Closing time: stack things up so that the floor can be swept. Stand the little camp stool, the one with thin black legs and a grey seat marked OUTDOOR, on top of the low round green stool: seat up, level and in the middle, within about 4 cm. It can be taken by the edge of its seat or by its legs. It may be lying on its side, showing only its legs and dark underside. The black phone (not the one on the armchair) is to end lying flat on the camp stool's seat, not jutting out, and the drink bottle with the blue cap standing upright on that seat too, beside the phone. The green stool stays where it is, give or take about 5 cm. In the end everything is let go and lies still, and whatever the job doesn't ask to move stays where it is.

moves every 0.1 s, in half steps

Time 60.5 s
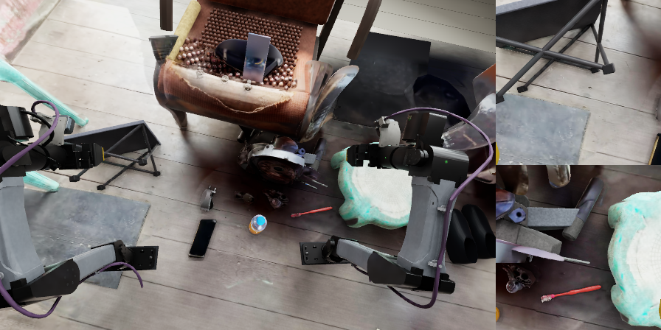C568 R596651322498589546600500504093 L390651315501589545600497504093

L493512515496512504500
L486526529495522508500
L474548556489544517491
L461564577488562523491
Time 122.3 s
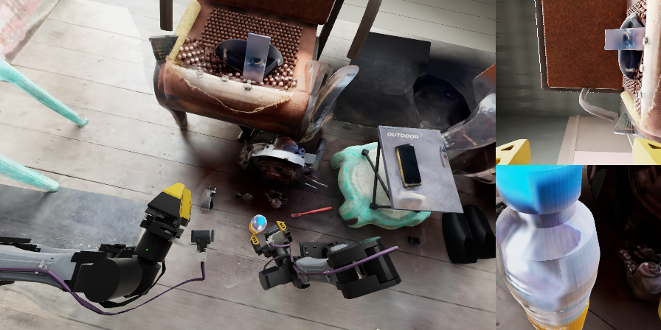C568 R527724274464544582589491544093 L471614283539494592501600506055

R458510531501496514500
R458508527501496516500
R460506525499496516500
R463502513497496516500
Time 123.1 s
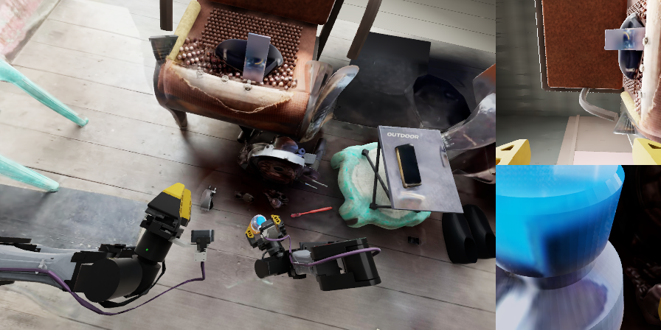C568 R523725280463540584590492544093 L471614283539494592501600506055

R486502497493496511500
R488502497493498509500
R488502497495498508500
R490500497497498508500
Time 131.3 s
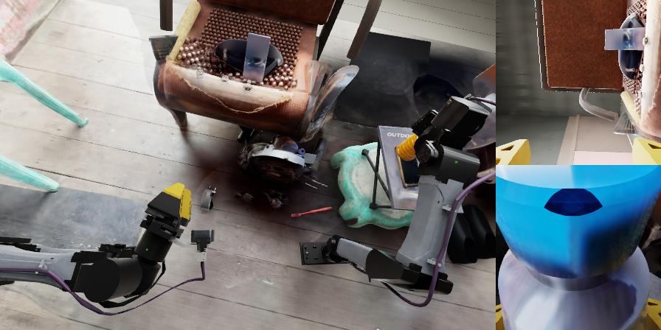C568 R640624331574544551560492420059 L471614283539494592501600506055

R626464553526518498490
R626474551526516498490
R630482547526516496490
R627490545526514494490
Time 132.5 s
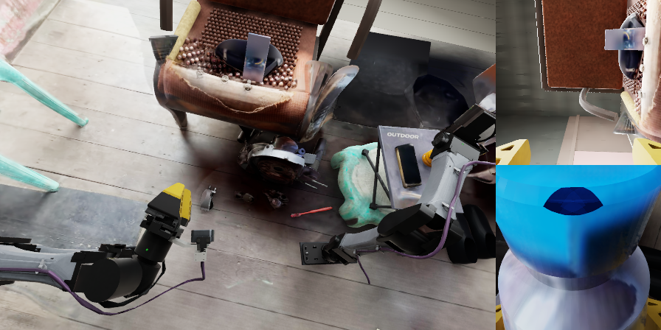C568 R681648334587543525531492405059 L471614283539494592501600506055

R510496521516494495490
R505494516512494499490
R505492516510494499490
R503492516510492499490
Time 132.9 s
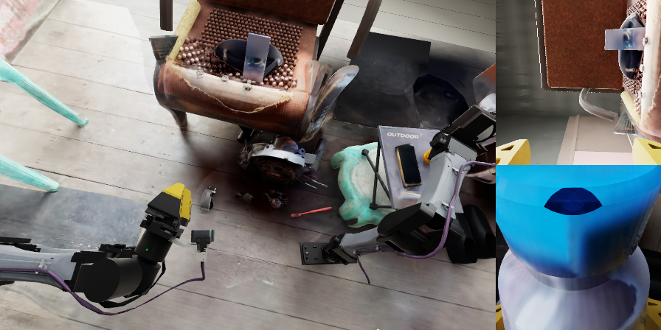C568 R681648334587542525531493405059 L471614283539494592501600506055

R503492516510492499490
R503492516510492499490
R503492516510492499490
R503492516510492499490
R501492514510492501490
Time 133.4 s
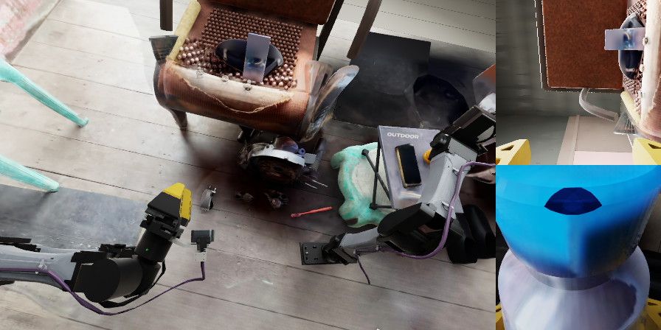C568 R682648335587541526531495405059 L471614283539494592501600506055

R499494514508494501490
R497492512506494500490
R499494510
R499494508
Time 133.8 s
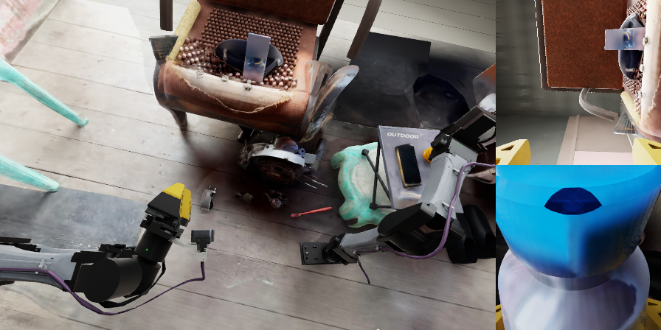C568 R682648336586541530534497406059 L471614283539494592501600506055

R500494504
R500494500
R500496500
R500496500
R500496500
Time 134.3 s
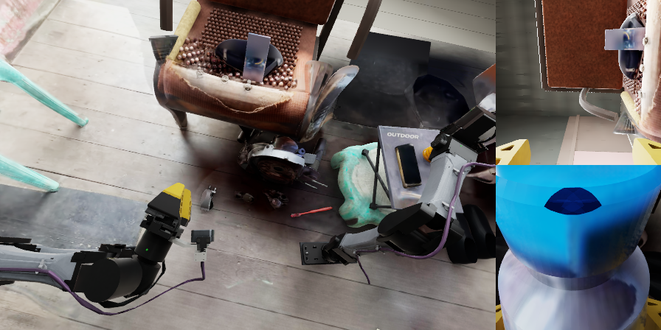C568 R682648336586541530534497406059 L471614283539494592501600506055

hold
hold
R498494500500502498535
R494488500500500496535
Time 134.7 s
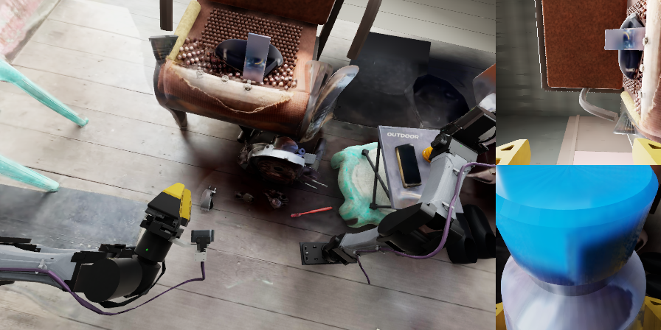C568 R682647337587539531534498406078 L471614283539494592501600506055

R496490498500500498528
R493502492
R473500484492502505500
R454494475490502505500
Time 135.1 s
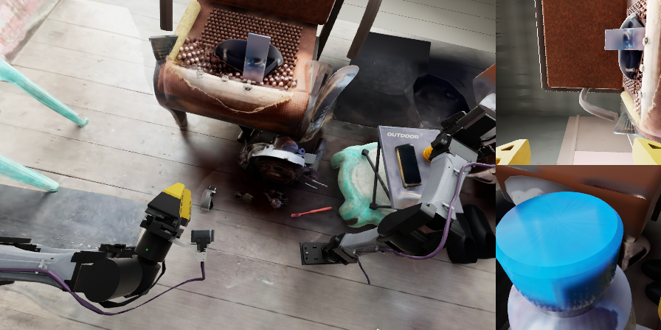C568 R682643337588535532534501406093 L471614283539494592501600506055

R425484465490502505500
R403488455486502507500
R396502447483504511500
R398516445479506516500
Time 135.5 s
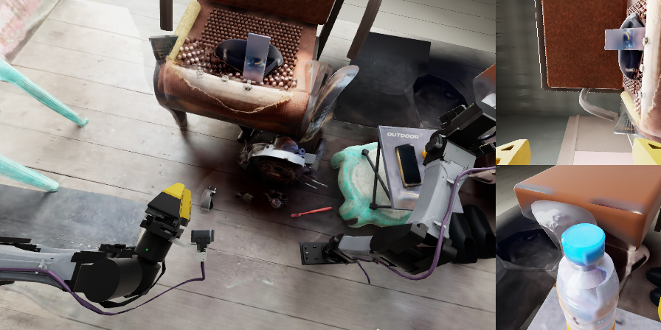C568 R668631334589529537537505407093 L471614283539494592501600506055

R412532448475506516500
R426544451471508518500
R455556459469508516500
R476562468471508516500
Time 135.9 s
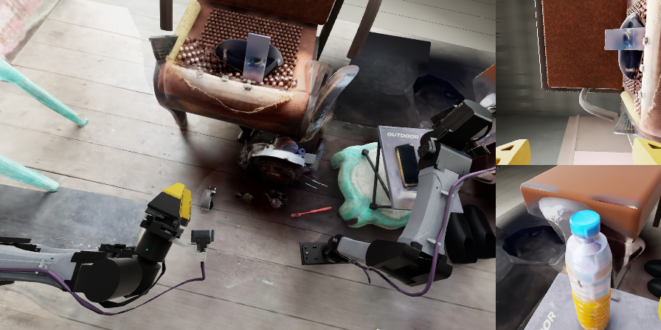C568 R658628330588530536536506407093 L471614283539494592501600506055

R490558475473506514500
R490554479475504512500
R491552481475504512500
R491550481475504512500
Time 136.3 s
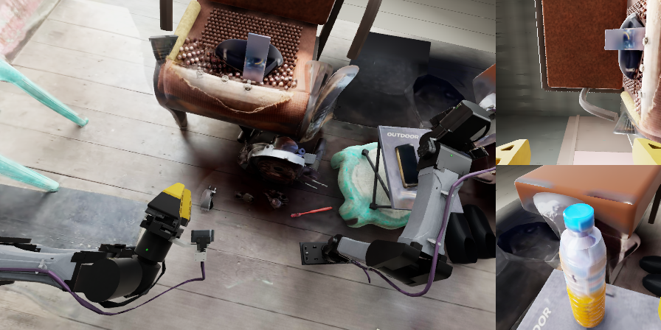C568 R658629329588532534535504406093 L471614283539494592501600506055

R491548483477502510500
R493542486481502509500
R495534490484500507500
R495524492488500505500
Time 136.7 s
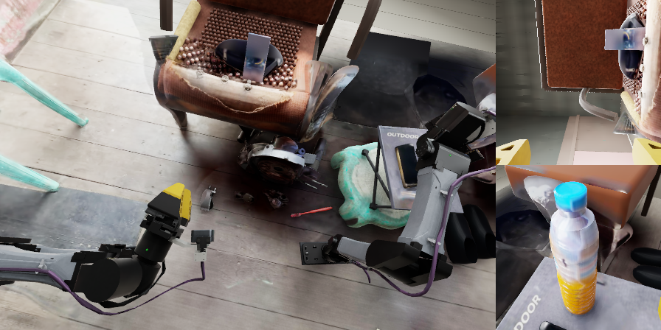C568 R657633328588537531534499406093 L471614283539494592501600506055

R498516496492500503500
R498508498
hold
hold
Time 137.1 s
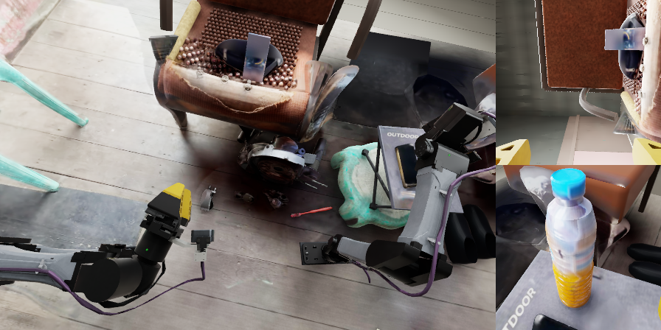C568 R656635327587539530534497406093 L471614283539494592501600506055

hold
hold
hold
hold
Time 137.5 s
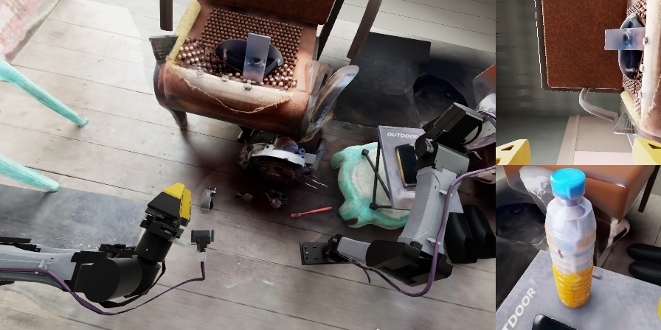C568 R656635327587539530534497406093 L471614283539494592501600506055

hold
hold
hold
hold
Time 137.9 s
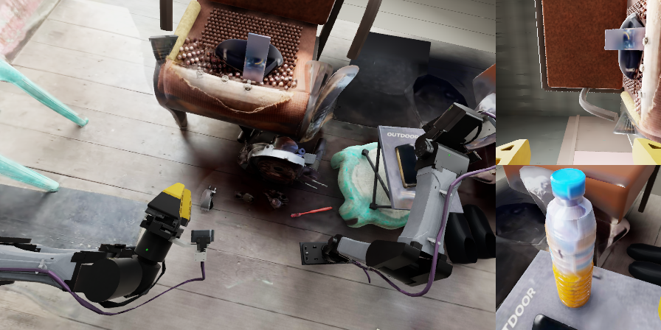C568 R656635327587539530534497406093 L471614283539494592501600506055

hold
hold
hold
hold
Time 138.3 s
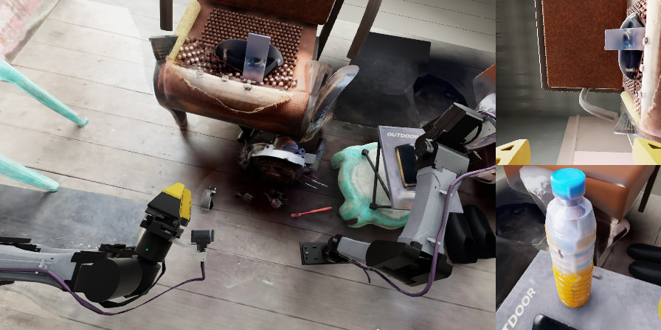C568 R656635327587539530534497406093 L471614283539494592501600506055

done
